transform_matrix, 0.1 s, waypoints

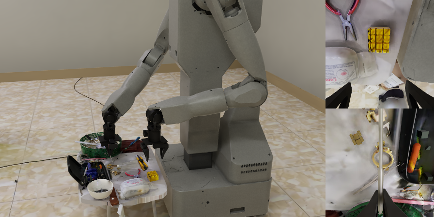R 449 -55 61, 3 -3 -100, 99 10 2, 6. L 259 159 126, 0 0 -100, -99 -16 0, 69. Base. Camera 554 1694 937, -20 -92 -34, -98 21 0
right matrix: -0.102 0.994 0.028 0.449 0.994 0.103 -0.030 -0.055 -0.033 0.025 -0.999 0.061; gripper: 0.006
left matrix: 0.161 -0.987 -0.001 0.259 -0.987 -0.161 0.001 0.159 -0.001 0.001 -1.000 0.126; gripper: 0.069
base: 0.000 0.000 0.000

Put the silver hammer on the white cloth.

right matrix: -0.110 0.992 0.064 0.433 0.993 0.113 -0.038 -0.061 -0.045 0.059 -0.997 0.063; gripper: 0.000
left matrix: 0.163 -0.987 -0.004 0.260 -0.987 -0.163 -0.001 0.158 0.001 0.004 -1.000 0.126; gripper: 0.070
